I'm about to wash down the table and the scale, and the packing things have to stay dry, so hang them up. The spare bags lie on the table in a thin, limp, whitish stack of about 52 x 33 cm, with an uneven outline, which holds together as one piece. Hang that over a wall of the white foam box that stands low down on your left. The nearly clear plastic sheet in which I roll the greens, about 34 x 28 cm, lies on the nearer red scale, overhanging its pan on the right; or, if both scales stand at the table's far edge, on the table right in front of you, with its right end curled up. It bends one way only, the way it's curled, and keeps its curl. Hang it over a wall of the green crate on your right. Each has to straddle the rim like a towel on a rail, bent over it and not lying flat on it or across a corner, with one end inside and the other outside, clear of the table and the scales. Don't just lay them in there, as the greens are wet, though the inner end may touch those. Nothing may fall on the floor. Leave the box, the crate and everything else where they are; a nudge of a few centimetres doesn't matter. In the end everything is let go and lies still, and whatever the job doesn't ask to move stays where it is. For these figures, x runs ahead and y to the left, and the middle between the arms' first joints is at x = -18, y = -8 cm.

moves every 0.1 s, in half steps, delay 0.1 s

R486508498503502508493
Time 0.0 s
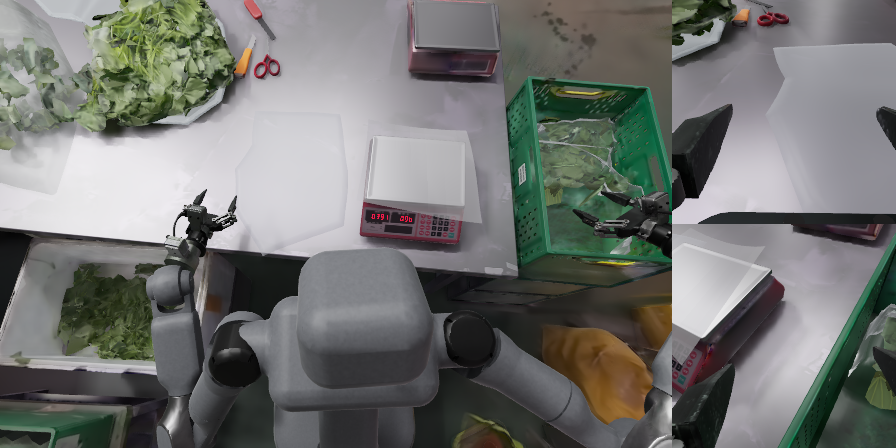C571 R648696334459558570586500551089e633682207 L421737358523527593597498477088e415745203

R473516496507506517493
R456528490508508525485e467506452
R446534490511510531488e458504445
R443548484509510531482
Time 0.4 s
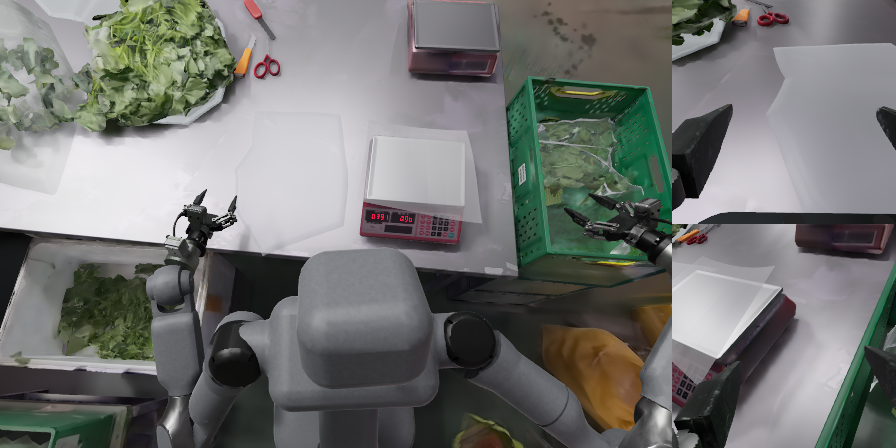C571 R642697333455548575588509547077e629685201 L421737358523527593597498477088e415745203

R441548484511510533487
R440540488513508534482e453526452
R438538489513508534487e453518456
R442546488507510533482
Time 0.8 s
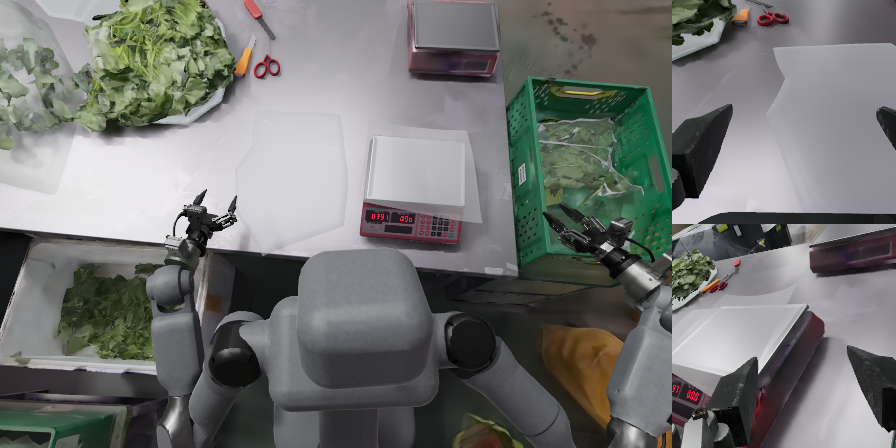C571 R631705331451529582587525543057e620690192 L421737358523527593597498477088e415745203

R442542490507512535487
R444538492507512535486
R446536492505510538491e456526472
R451534495503512536495e458516476
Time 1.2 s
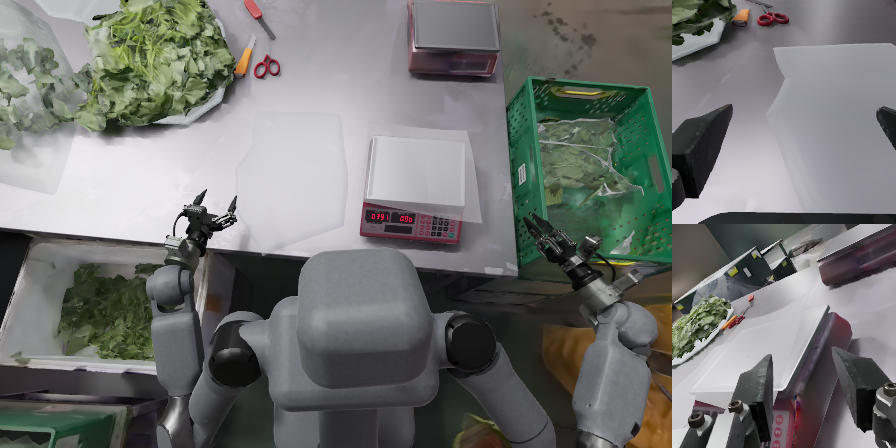C571 R621713329453513587582544537039e611696185 L421737358523527593597498477088e415745203

R455536494499512536500
R455532494497512537500
R457532496495514537500
R457532498493514537500
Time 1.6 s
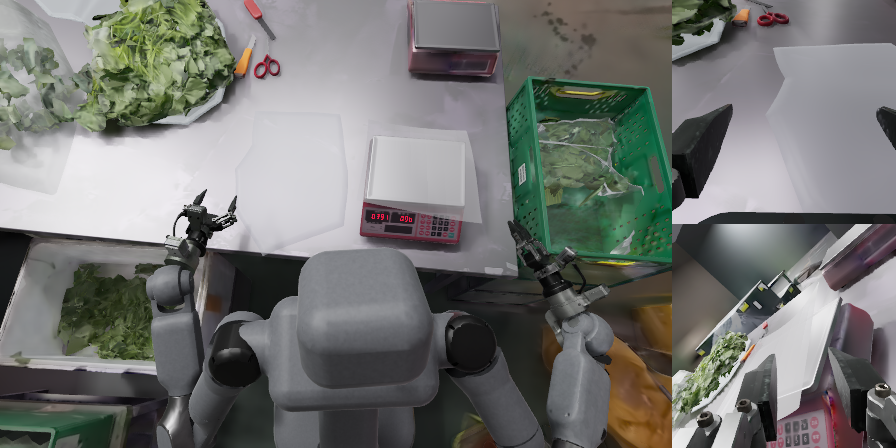C571 R614719329460503592572563529036e603699180 L421737358523527593597498477088e415745203

R457532498492514540500
R457532498490516540500
R457532498490516540500
R457530498491516538500e465486483
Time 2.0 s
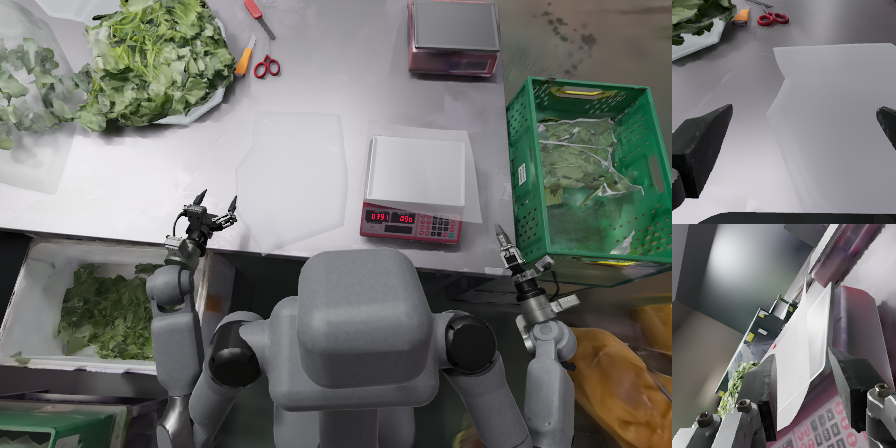C571 R607726328471500596554582517036e594701176 L421737358523527593597498477088e415745203

R459530498493516537500e474480486
R465526497492512529500
R473522496495508523500
R486510498498504512500
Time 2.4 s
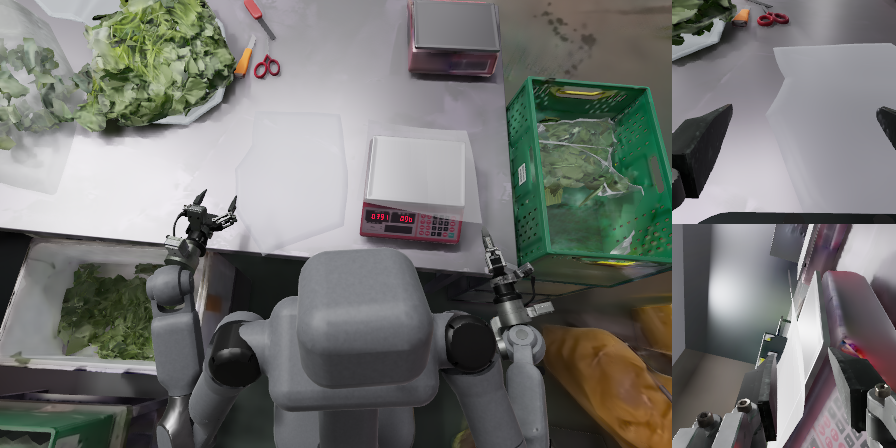C571 R600731328481499598536593508036e589699174 L421737358523527593597498477088e415745203

R494504499e506488501
R496498501e510486501
R494500501
hold
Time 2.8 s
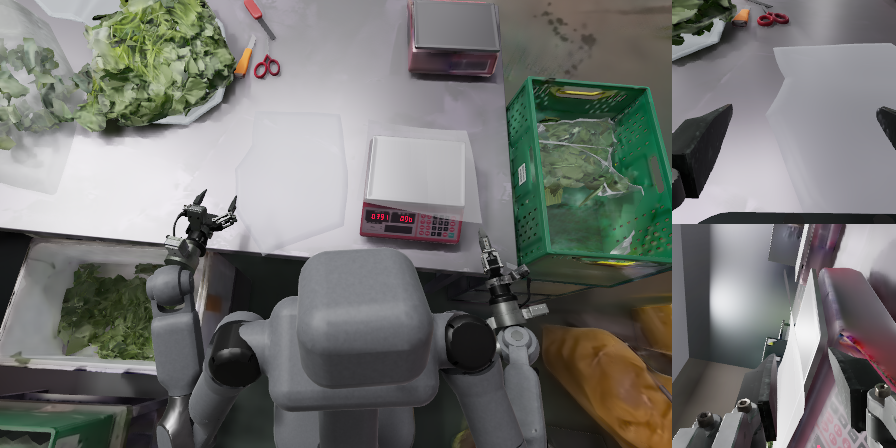C571 R599732328483499598532594507036e588697173 L421737358523527593597498477088e415745203

hold
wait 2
R497500519
R495500535500500498500
R489494548501500496500
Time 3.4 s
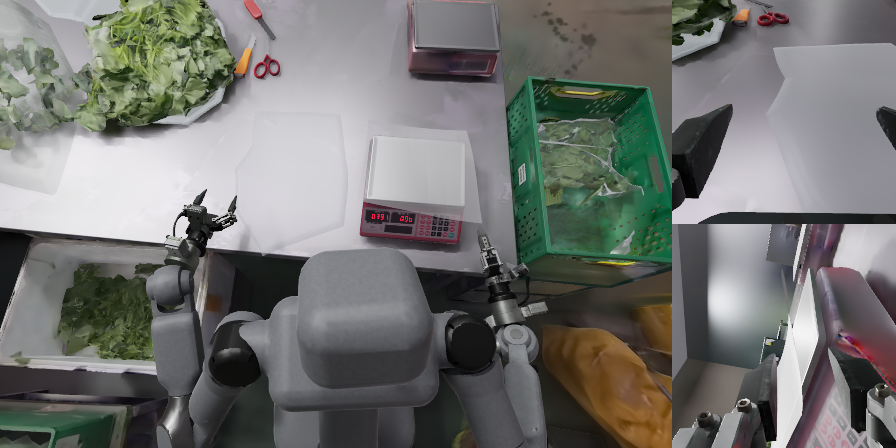C571 R599733330483500598532594506036e590699174 L421737358523527593597498477088e415745203

R487494552e548532527
R486492555502500498500e551534531
R484494555
R485492551502498498500
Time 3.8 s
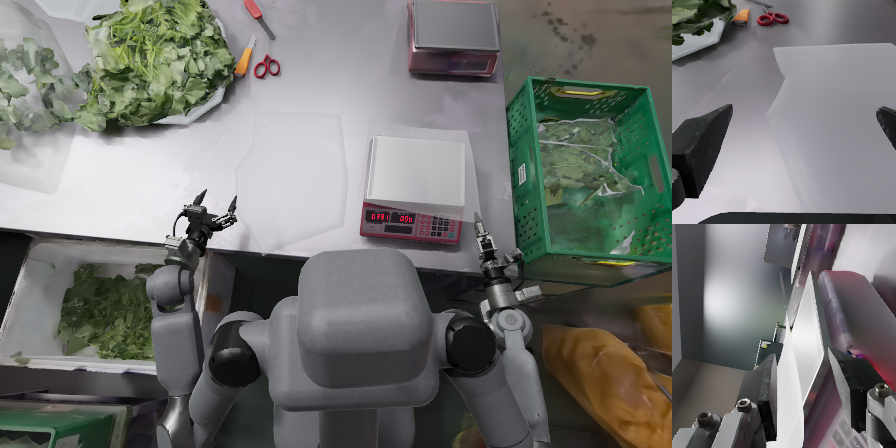C571 R598733340484501599535594505036e598705179 L421737358523527593597498477088e415745203

R488492546
R494494527502498498463
R499498510502500498463
R504502501500502500474
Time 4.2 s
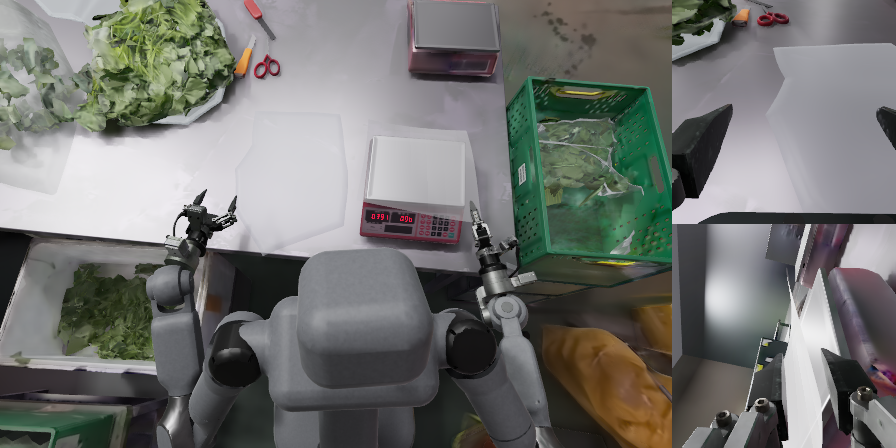C571 R595732347482500598536593506016e604710184 L421737358523527593597498477088e415745203

R504502499500502500493
hold
hold
hold
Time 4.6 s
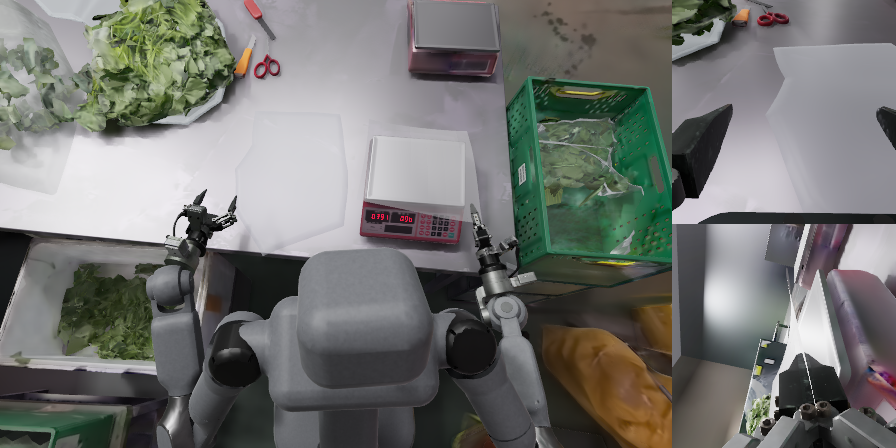C571 R596732347483500599536593506002e604711184 L421737358523527593597498477088e415745203

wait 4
R503484506501496492499
R506468513501492482499
R511448519504488469499
R511434523504484461499
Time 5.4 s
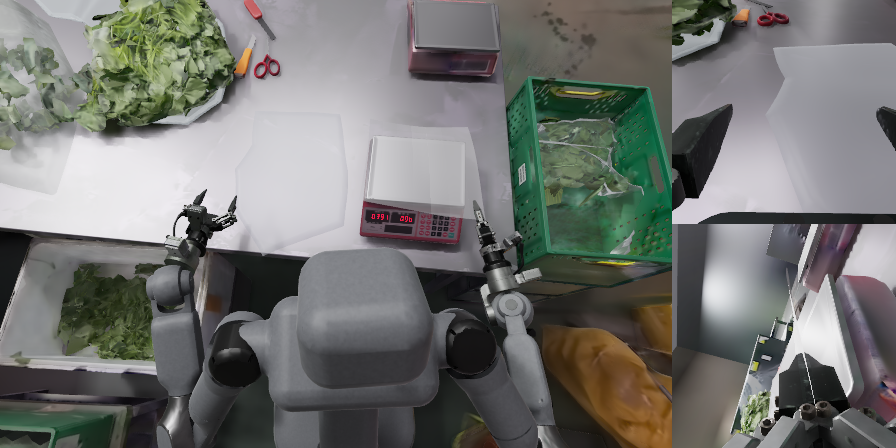C571 R597728348480501598543590508002e607710186 L421737358523527593597498477088e415745203

R516428524504484459499
R518428526504484459499
R520430527506488459499
R522430527508490458499
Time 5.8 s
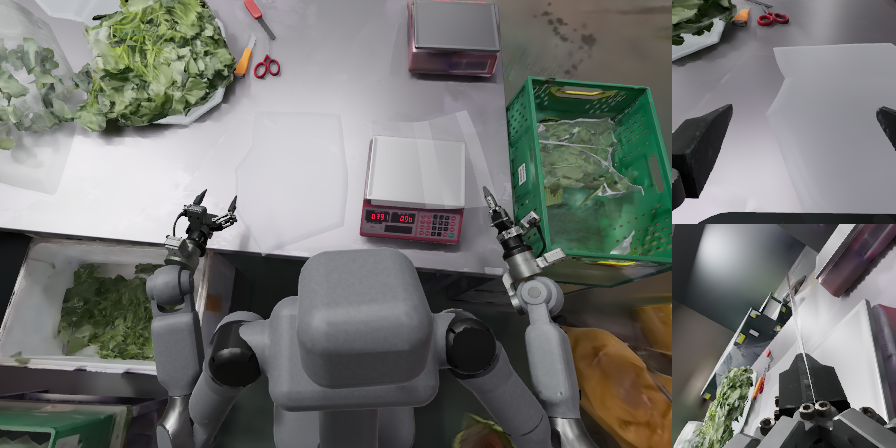C571 R599714353470504595564575517002e615706191 L421737358523527593597498477088e415745203

R522430527508492458499
R522428527508494458499
R522426527510498458499
R524426529512500460499
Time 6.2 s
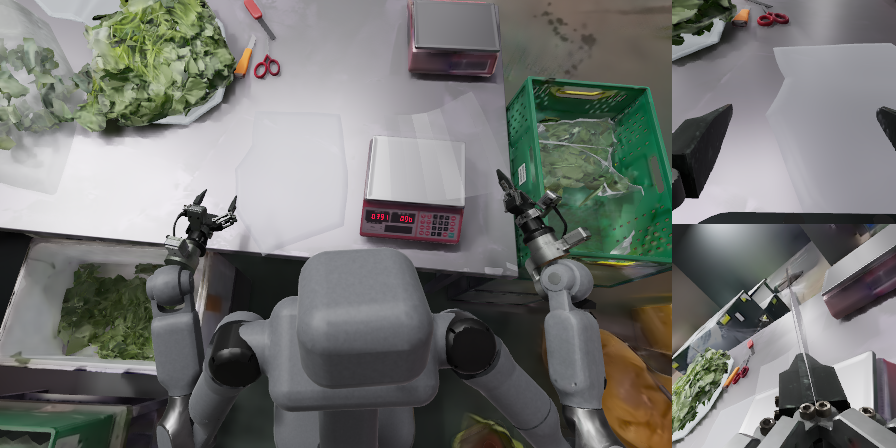C571 R603701358467508594582552524002e623703197 L421737358523527593597498477088e415745203

R524426529514502460499
R526424529516506459499
R524426527517506461499e526480529
R524430525515506462499e526476529
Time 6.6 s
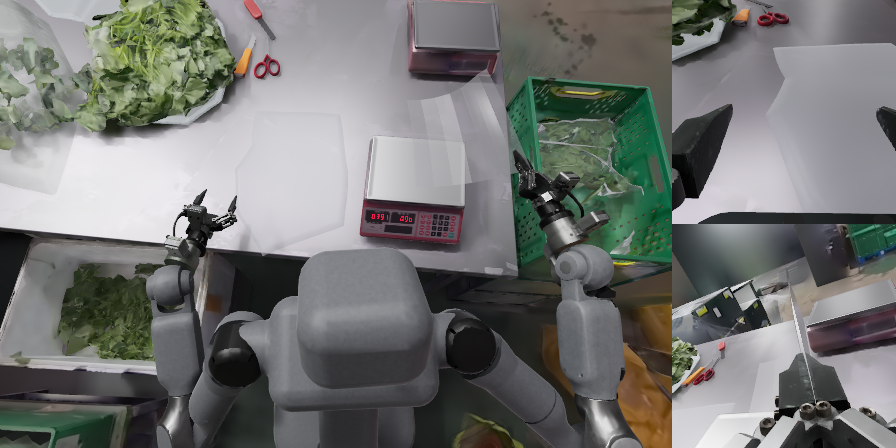C571 R608687364472508596594524525002e628702203 L421737358523527593597498477088e415745203

R527440522512506460499
R527442520511506462499
R529448520511506462499
R531450518510508460499
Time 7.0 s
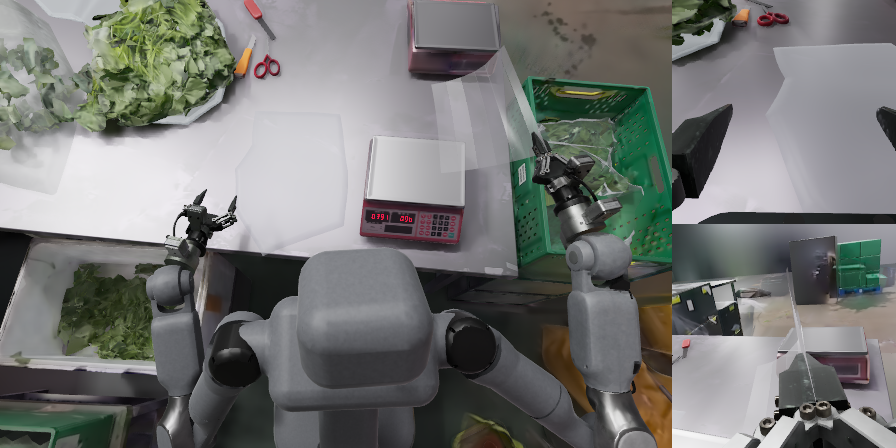C571 R613675368478506597597495522002e633698208 L421737358523527593597498477088e415745203

R535456515510508458499
R534458513508508458499
R538466511506510461499
R539472506506510461499
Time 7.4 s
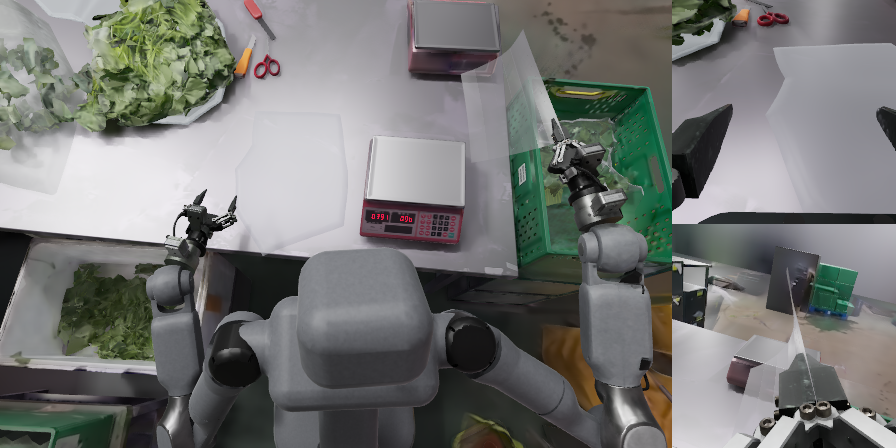C571 R621667370486505599592465515002e635696211 L421737358523527593597498477088e415745203

R541478504504510461499
R545482504502510461499
R549484501501510462499
R555488500501510462499
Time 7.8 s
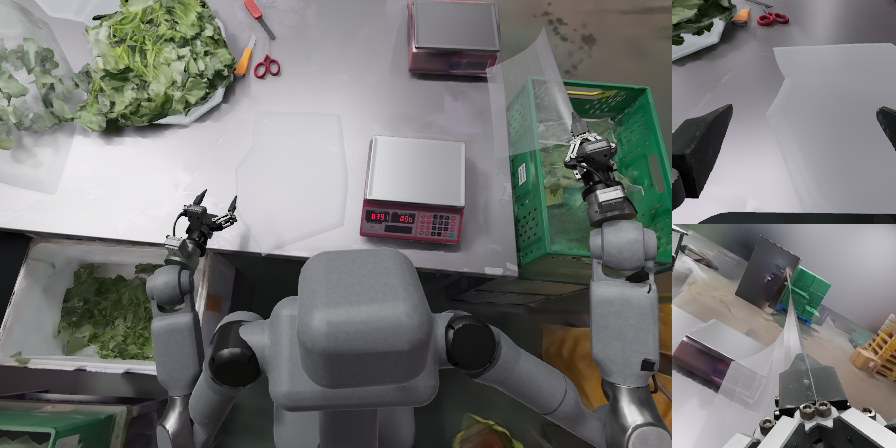C571 R629663371495505600579439507002e636692211 L421737358523527593597498477088e415745203

R564492497500510460499
R572498494498512460499
R581504490498514460499
R583508488496512460499
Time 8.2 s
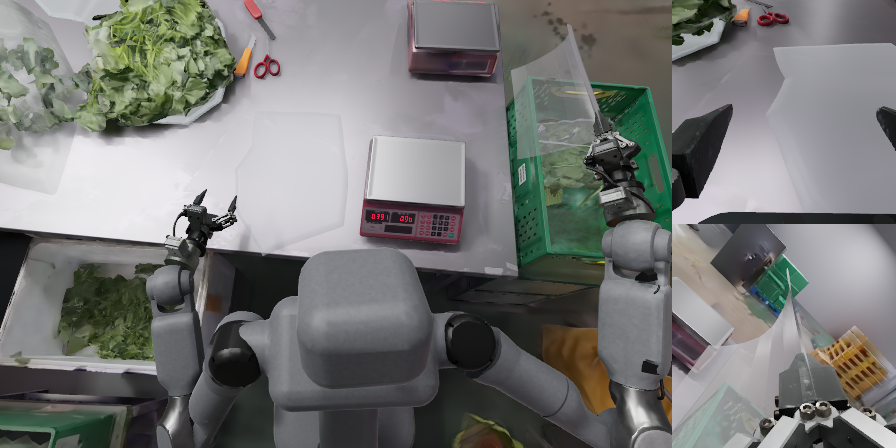C571 R642661370504505600558418502002e635689210 L421737358523527593597498477088e415745203

R587512487495512462499
R587510487497512462499
R571508490498510470499
R555510492497508478499
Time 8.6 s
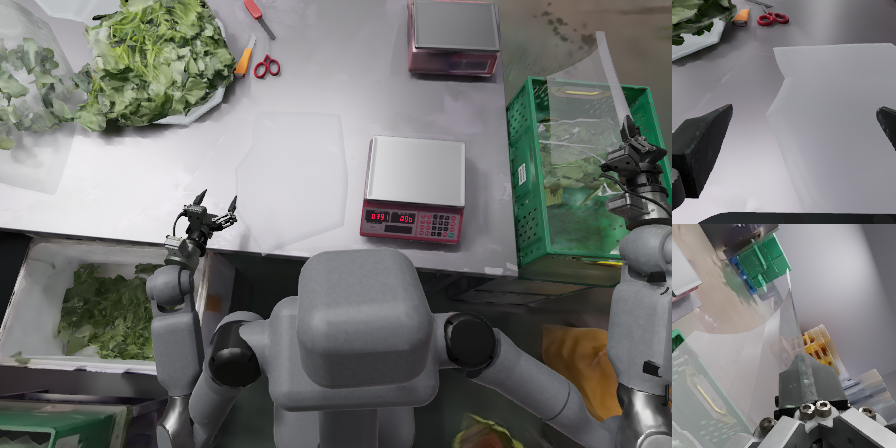C571 R657663368513504599533406500002e634686207 L421737358523527593597498477088e415745203

R530506496498504488499
R512504498
hold
hold
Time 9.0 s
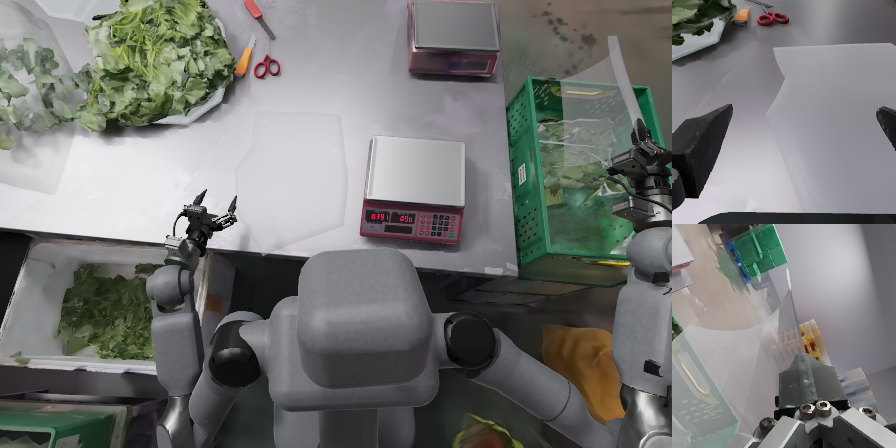C571 R662664367516504599526403500002e634684207 L421737358523527593597498477088e415745203

hold
hold
hold
hold
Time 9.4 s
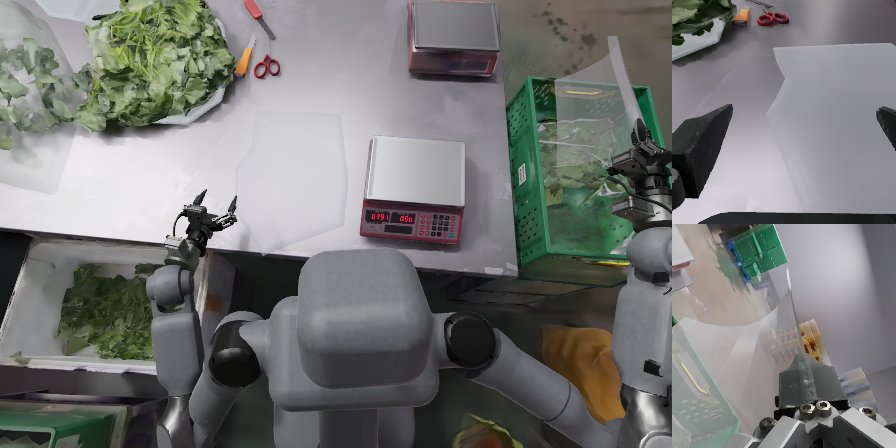C571 R663664367516504599526403500002e634684207 L421737358523527593597498477088e415745203

R498524500499500494499
R496550501500500486499
R488578502497500482499
R484590500497500482499
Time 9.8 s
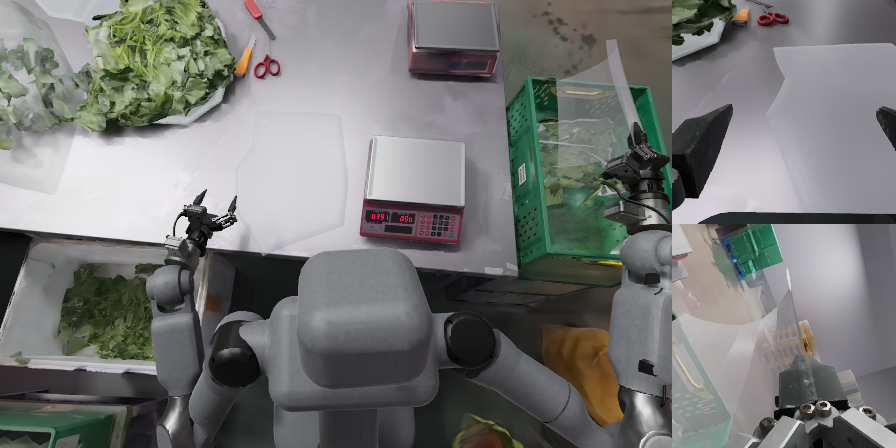C571 R663669367517502599518402499002e633684205 L421737358523527593597498477088e415745203

R468582503496498484499
R454572505496498484499
R432548508498498486499
R418540508499498490499
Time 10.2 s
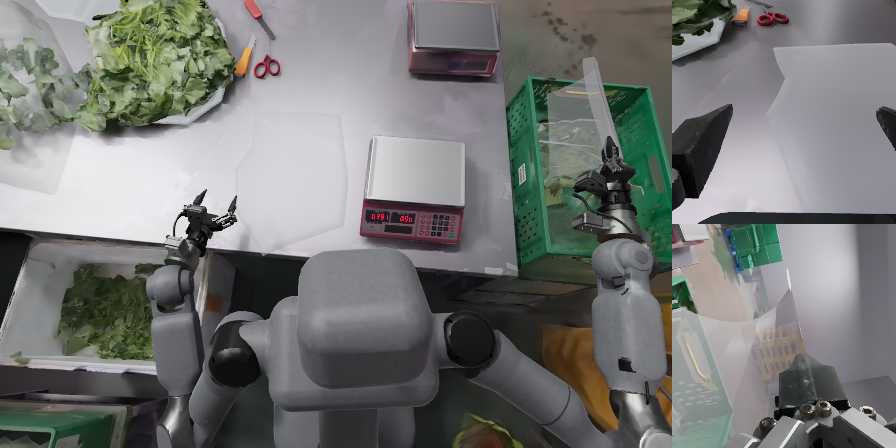C571 R658682368518501598506400500002e631682204 L421737358523527593597498477088e415745203

R410532509499498490499
R412534509499498490499
R415540510499496490499e508508511
R419546510499496490499e510510517
